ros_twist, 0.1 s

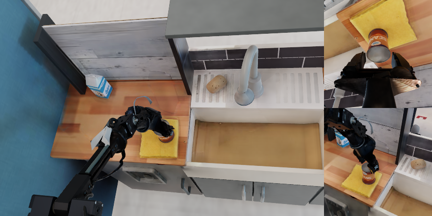R 295 -25 82, 34 -15 -93, 42 91 1, 52. Camera 9 -246 797, 41 27 -87, 11 -96 -24

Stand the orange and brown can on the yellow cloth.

twist: {linear: {x: -0.005, y: 0.001, z: -0.071}, angular: {x: 0.00, y: 0.00, z: 0.00}}
gripper: {position: 0.053}
